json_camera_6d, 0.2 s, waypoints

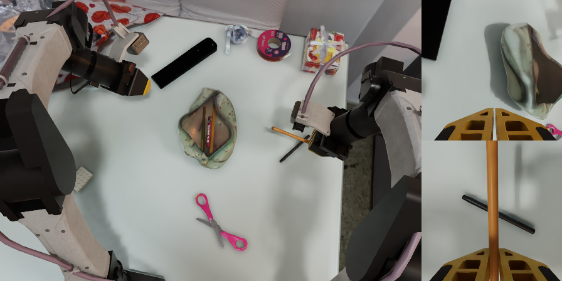R 229 5 667, -30 27 92, 37 -85 37, 5. L -145 -119 670, 66 19 73, 67 30 -68, 0. Camera 701, 0 -36 -93
{"right": {"position": [0.229, 0.005, 0.667], "rotation": [-0.880, -0.450, -0.154, 0.370, -0.852, 0.371], "gripper": 0.005}, "left": {"position": [-0.145, -0.119, 0.670], "rotation": [0.348, -0.934, -0.074, 0.667, 0.302, -0.681], "gripper": 0.000}}

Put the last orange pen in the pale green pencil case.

{"right": {"position": [0.200, -0.015, 0.619], "rotation": [-0.708, -0.706, -0.020, 0.674, -0.684, 0.279], "gripper": 0.000}, "left": {"position": [-0.145, -0.119, 0.670], "rotation": [0.349, -0.934, -0.074, 0.666, 0.303, -0.682], "gripper": 0.000}}
